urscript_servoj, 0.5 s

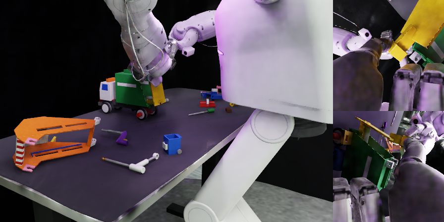R joints 89 -43 -10 69 -49 35 4, 485 -112 182, -49 69 -53, -81 -15 56, 92, tips -52 -42 201, -53 -150 200, -18 -75 99, 1 -78 91, 19 -87 80. L joints 97 -48 -35 108 -52 -37 -2, 435 8 193, 8 -86 -51, 100 8 0, 24, tips -42 80 196, -42 113 197, -17 75 101, 3 76 93, 21 82 84. Camera -227 922 338, 54 -80 -26, -83 -56 0
servoj([1.5596, -0.7494, -0.1816, 1.2105, -0.8538, 0.6131, 0.0742]) # right
rq_move(6) # right
set_thumb([-0.052, -0.042, 0.201]) # right
set_index([-0.053, -0.150, 0.200]) # right
set_middle([-0.018, -0.075, 0.099]) # right
set_ring([0.001, -0.078, 0.091]) # right
set_little([0.019, -0.087, 0.080]) # right
servoj([1.6994, -0.8299, -0.6132, 1.8869, -0.9005, -0.6428, -0.0344]) # left
rq_move(191) # left
set_thumb([-0.042, 0.080, 0.196]) # left
set_index([-0.042, 0.113, 0.197]) # left
set_middle([-0.017, 0.075, 0.101]) # left
set_ring([0.003, 0.076, 0.093]) # left
set_little([0.021, 0.082, 0.084]) # left

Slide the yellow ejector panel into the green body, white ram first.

rq_move(1) # right
set_thumb([-0.052, -0.043, 0.201]) # right
servoj([1.6963, -0.8199, -0.6022, 1.8589, -0.8859, -0.6245, -0.0206]) # left
rq_move(255) # left
set_index([-0.041, 0.113, 0.197]) # left
